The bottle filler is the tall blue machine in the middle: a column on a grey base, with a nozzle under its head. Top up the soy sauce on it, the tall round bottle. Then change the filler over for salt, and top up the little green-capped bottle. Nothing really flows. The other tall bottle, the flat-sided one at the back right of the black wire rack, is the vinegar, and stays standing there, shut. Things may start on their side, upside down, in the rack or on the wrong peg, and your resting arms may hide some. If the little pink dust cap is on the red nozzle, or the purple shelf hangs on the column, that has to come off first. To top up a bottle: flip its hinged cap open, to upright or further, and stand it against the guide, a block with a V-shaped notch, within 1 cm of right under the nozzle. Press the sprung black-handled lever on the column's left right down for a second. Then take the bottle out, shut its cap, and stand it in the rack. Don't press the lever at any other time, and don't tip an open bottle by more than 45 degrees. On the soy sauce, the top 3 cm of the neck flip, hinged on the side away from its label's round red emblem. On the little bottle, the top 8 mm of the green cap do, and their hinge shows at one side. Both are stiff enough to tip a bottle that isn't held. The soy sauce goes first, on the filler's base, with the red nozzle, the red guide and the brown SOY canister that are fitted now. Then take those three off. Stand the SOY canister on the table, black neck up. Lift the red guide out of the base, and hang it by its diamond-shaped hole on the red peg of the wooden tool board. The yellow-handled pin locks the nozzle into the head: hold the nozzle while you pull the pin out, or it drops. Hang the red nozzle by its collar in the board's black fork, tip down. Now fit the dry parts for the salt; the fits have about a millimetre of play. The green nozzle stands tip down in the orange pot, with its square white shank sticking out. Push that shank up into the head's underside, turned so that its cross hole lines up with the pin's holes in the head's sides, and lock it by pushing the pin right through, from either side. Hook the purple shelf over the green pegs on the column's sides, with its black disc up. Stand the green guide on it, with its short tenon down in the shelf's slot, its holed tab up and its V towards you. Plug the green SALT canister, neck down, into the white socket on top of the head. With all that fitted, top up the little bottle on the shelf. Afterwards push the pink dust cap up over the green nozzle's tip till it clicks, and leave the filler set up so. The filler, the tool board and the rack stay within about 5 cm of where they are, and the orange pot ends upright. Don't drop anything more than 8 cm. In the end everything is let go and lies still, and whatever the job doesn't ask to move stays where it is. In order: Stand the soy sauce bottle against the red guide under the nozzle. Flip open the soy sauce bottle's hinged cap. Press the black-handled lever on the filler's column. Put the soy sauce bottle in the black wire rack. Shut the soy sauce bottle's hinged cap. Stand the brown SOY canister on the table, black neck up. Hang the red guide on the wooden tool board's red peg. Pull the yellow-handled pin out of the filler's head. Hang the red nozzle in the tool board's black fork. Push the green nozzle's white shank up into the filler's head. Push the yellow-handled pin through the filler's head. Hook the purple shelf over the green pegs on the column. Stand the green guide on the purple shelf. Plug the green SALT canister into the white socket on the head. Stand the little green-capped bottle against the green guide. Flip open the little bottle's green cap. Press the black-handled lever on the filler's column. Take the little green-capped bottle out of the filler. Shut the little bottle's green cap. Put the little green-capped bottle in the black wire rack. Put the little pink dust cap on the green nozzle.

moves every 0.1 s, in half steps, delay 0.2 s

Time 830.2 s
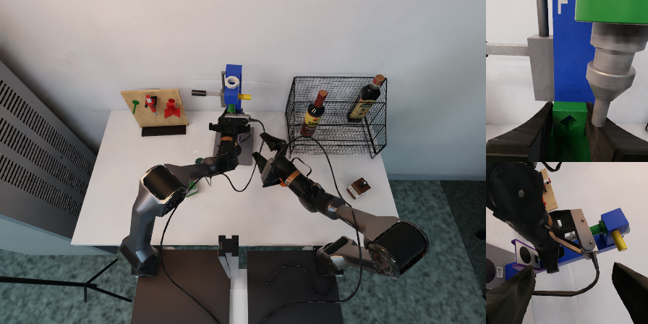C563 R511672355433500574522404519080 L493687400506514599600495494030

R517486487520494481500 L512508500
R513488486517494483500 L510506500
R510490488515494484500 L504504501
R512488490515496486500
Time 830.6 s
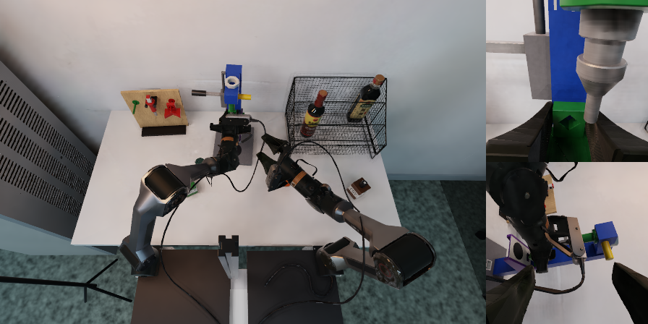C563 R513670353429498571512401510080 L494688400507514599600495494030

R507494493510498490500
R507494493508498489500
R509494493510498490500
R511494494510498490500
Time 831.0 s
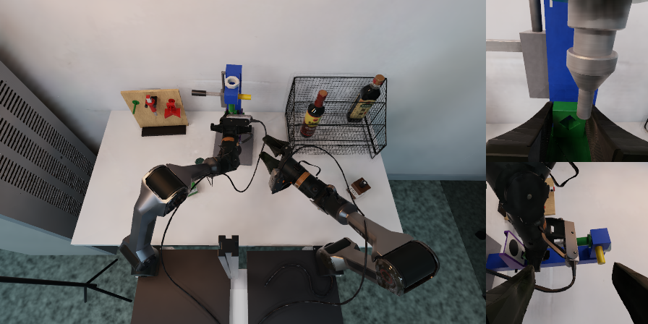C563 R514668351428498569507400504080 L494688400507514599600496494030

R509494495508498491500
R507496497505498495500
R504496499
hold
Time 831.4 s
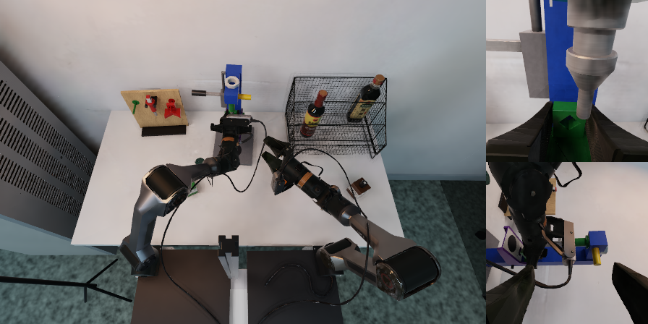C563 R515668350426498568501400499080 L494688400507514599600496494030

R502496500
R502496500
R502496502
R502496500
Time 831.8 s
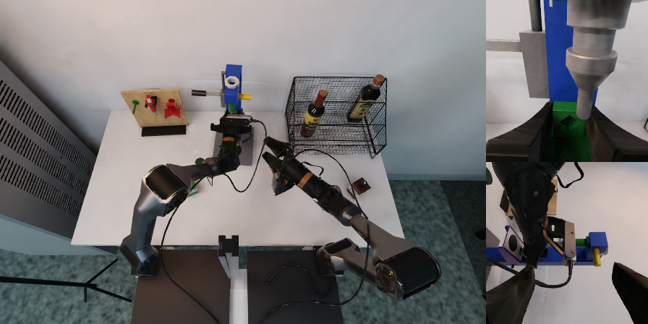C563 R515668350426499567500400498080 L494688400507514599600496494030

R502496500
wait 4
L502504502498500498490
L504506503497498495490
L504506503
L502504502
